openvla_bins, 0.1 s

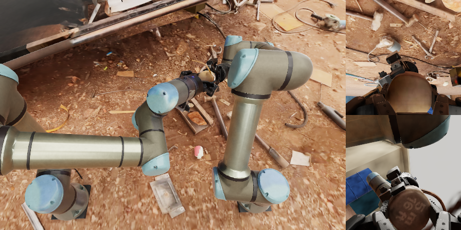R 132 -140 746, -53 32 -78, -13 -94 -30, 64. L 130 -139 742, 53 -32 78, -79 -53 32, 63. Camera 936, 0 -52 -86

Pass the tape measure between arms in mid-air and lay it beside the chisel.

128 128 128 128 128 128 69 128 128 128 128 128 129 66
